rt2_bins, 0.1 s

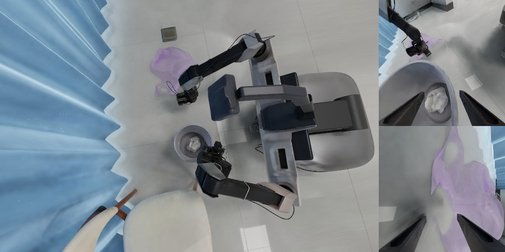R 317 -349 32, 19 -64 -74, 22 -71 67, 51. L 216 80 259, 5 -59 -81, -92 29 -27, 58. Camera 340 125 1298, -2 -15 -99, -99 10 0

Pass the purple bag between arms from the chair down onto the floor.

0 127 131 138 133 130 127 74 128 127 123 128 128 129 120
